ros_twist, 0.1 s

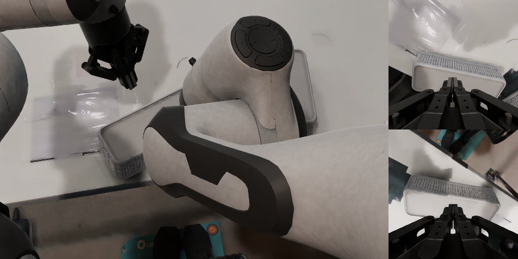R 575 -4 132, 25 25 -94, -64 76 3, 1. L 663 91 136, -20 -17 -96, 65 -76 0, 1. Camera 170 6 863, 47 -3 -88, -6 -100 0

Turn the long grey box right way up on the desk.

right_twist: {linear: {x: -0.028, y: 0.018, z: -0.007}, angular: {x: -0.04, y: 0.01, z: -0.23}}
right_gripper: {position: 0.000}
left_twist: {linear: {x: 0.022, y: -0.017, z: -0.006}, angular: {x: 0.06, y: -0.03, z: -0.24}}
left_gripper: {position: 0.000}
